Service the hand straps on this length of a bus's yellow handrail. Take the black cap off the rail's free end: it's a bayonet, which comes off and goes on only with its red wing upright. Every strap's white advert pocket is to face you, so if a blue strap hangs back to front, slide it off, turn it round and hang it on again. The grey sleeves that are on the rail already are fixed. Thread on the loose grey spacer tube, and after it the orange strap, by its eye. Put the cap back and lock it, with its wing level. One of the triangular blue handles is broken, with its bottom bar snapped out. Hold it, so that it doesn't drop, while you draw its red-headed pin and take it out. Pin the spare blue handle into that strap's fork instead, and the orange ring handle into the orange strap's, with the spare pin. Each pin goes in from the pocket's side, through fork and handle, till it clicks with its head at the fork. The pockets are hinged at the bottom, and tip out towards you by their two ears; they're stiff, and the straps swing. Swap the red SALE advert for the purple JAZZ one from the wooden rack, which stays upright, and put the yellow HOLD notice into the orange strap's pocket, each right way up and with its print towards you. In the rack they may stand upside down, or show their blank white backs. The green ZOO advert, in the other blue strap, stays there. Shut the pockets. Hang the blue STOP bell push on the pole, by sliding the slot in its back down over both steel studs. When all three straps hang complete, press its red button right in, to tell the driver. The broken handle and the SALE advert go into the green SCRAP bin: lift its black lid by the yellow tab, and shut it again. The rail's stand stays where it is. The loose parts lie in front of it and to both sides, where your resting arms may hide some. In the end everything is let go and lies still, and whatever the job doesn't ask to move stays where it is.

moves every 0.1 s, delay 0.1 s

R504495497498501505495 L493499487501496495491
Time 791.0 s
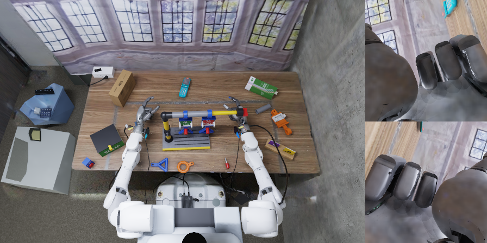C565 R557808424416489553460446425094e590781279 L453805424589488544466546582098e415781282

R508490494495501511495 L486498474501493491491
R509489493495501511500 L485502470500493490500
R510488492495501511495 L484501469500493489496
R510486491494500513495 L482498468500491487495
R509489492496500510500 L486499474500493490500
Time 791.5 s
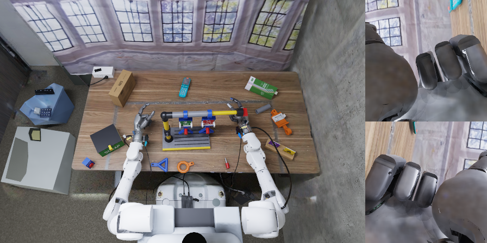C565 R561804421420478555471434431085e593781274 L446803412580474554464551578086e415784270

R510486490495500511495 L487500474499493489495
R512484488492499515495 L483498471498491486495
R509487492495500509500 L490500479499494491500
R511485491494499508495 L490501479498494490496
R512482487491498513495 L483498476498491486495
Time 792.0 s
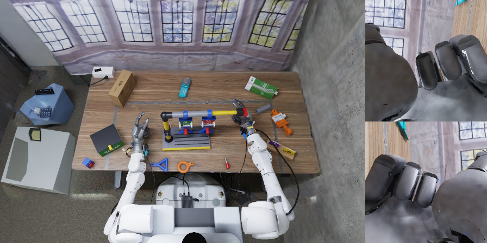C565 R565797417425468558486422439078e598780267 L440803400566461564466560572078e417785255

R517475483490498513493 L481500470497490484493
R517473481489497513495 L481500470497490483500
R516471479488496510493 L482498473497491485494
R517471479488496507500 L484499476497492486495
R514476483492497504500 L488499483498494489500
